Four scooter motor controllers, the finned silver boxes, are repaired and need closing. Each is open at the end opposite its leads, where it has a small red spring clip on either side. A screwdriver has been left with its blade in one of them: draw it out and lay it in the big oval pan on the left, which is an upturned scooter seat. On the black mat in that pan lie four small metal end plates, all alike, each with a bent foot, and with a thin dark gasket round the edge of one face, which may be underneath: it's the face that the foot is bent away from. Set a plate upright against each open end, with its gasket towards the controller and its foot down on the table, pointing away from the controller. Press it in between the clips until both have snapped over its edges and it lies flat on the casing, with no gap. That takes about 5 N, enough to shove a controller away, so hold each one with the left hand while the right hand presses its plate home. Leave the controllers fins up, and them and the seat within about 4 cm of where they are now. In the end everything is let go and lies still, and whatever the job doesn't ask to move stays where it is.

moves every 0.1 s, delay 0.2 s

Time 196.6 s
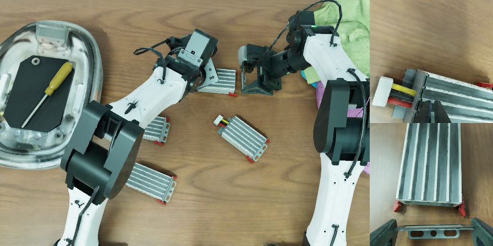C571 R540721354432573502503500600064 L515716356523586546591464521004

R485500496497503499490 L494511494497500503500
R488500493496503499490 L494511494497500503500
R488500493497501499490 L494511494497500503500
R489500493497500499490 L494510494497499503500
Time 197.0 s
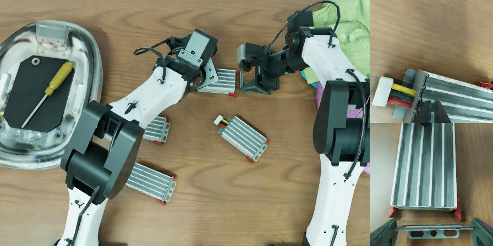C571 R539721355432573504505499600064 L515716356523586546591464521004

R489500493497500498490 L495511494497499503500
R489500493497500498490 L495510494497499502500
R490500493497499498490 L495510495497500502500
R492500494 L495510495497500502500
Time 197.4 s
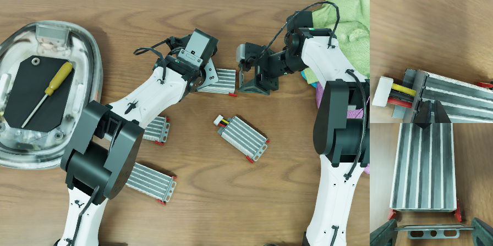C571 R538721355431573505507499600064 L515716356523586546591464521004

R493500495 L495510495497500502500
R493500495 L495510495497500502500
R493500495 L495510495497499502500
R494500496 L495510495497499502500
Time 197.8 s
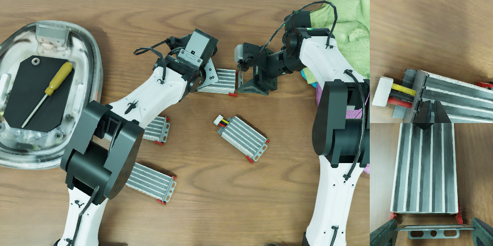C571 R538721355433574505507500600064 L515716356523586546591464521004

R494500496 L495510495497500502500
R494499496 L495510495497500502500
R494499496 L495510495497500502500
R495499496 L495510495497500502500
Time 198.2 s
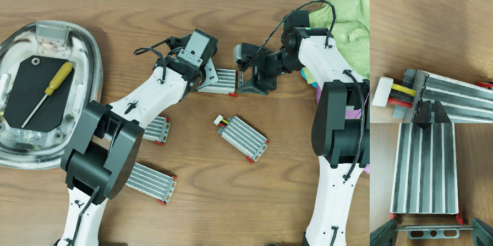C571 R538721355434575505507500600064 L515716356523586546591464521004

R495499496 L495510495497500502500
R495499496 L495510495497499502500
R495499496 L495510495497499502500
R495499496 L495510495497500502500
R495499497 L495510495497500502500
R495499497 L495510495497500502500
R495499497 L495510495497500502500
R495499497 L495510495497499502500
R497499498500500502490 L495510495497500502500
R499498499500500501490 L495510495497500502500
R502498499 L496510495497500502500
R505498499 L496510495497500502500
R507498499500500500490 L496510495497500502500
R510498499 L496510495497500502500
R512498500 L496510495497500502500
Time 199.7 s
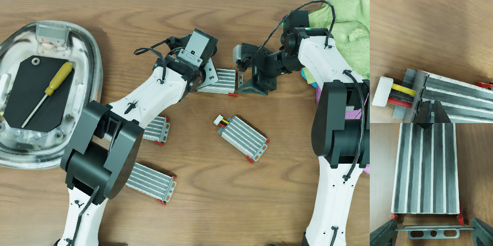C571 R538721355434575505507500600064 L515716356523586546591464521004

R512498501 L496510495497500502500
R512498502 L496510495497500502500
R512499506 L496510495497500502500
R513499507503501499490 L496509495498500502500
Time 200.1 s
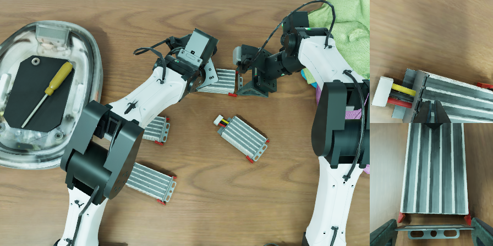C571 R537721353434575502506503600064 L515716356523586546591464521004

R513499507503501499490 L496509495498500502500
R513499508504501499490 L496509495498500502500
R513499508504501499490 L496509495498500502500
R512499508503502499490 L496509495498500502500
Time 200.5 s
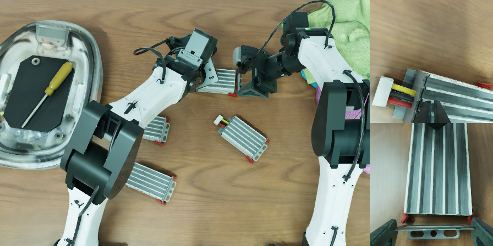C571 R537721352433575501506503600064 L515716356523586546591464521003

R510499507503502499490 L496509495498500502500
R508499506 L496509495497500502500
R505499504 L496509495497500502500
R502499503 L496509495498500502500
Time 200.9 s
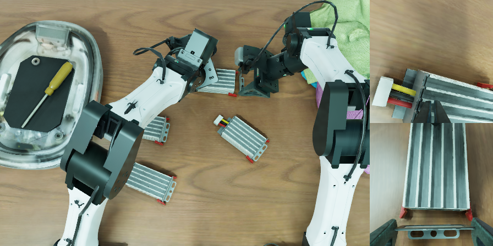C571 R539721353434575502506502600064 L515716356523586546591464521003

R501499502 L496509495498500502500
R501499502 L496509495497500502500
R501499502 L496509495497500502500
R501499501 L496509495498500502500
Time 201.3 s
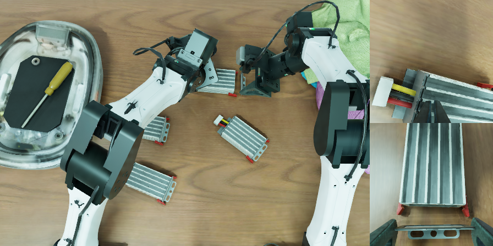C571 R539721353434575503506501600064 L515716356523586546591464521003

L496509495498500502500
L496509495497500502500
L496509495497500502500
L496509495498500502500
R501498499500498501490 L496509495498500502500
R501497497499497501490 L496509495497500502500
R501497498500495502490 L496509495497500502500
R500496499500494503490 L496509495497500502500
R498497502502495503490 L496509495498500502500
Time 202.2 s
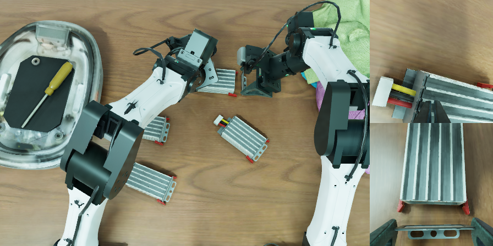C571 R540721352434575502506502600064 L515716356523586546591464521003

R496499503502497503490 L496509495498500502500
R493500502501498503490 L496509495497500502500
R492500502500498503490 L496509495497500502500
R489500501499499503490 L496509495497500502500
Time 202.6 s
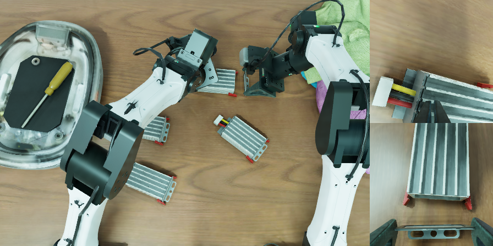C571 R541720352434575501502501600064 L515716356523586546591464521003

R487501502500499504490 L496509495497500502500
R486501502500499504490 L496509495497500502500
R484501501499499504490 L496509495498500502500
R483501500498499504490 L496509495497500502500
R482501500497499504490 L496509495497500502500
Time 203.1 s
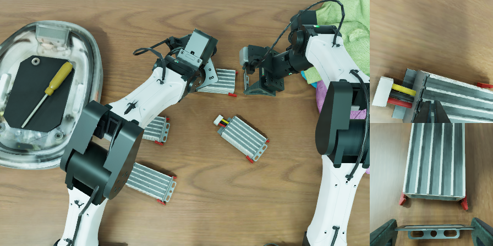C571 R541720353434575502502499600064 L515716356523586546591464521003

R482501500497499504490 L496509495497500502500
R483501502498499504490 L496509495498500502500
R484501502498501504490 L496509495498500502500
R484500502498503504490 L496509495497500502500
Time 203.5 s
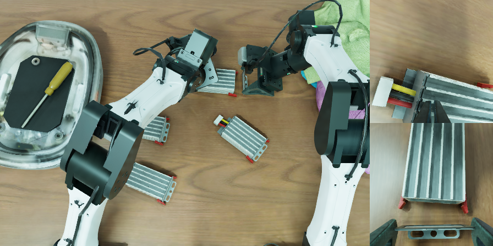C571 R540720353434575502503500600064 L515716356523586546591464521003

R484501499497503504490 L496509495497500502500
R484501494496503504490 L496509495497500502500
R485499493496501504490 L496509495497500502500
R486498493496500503490 L497509495497500502500
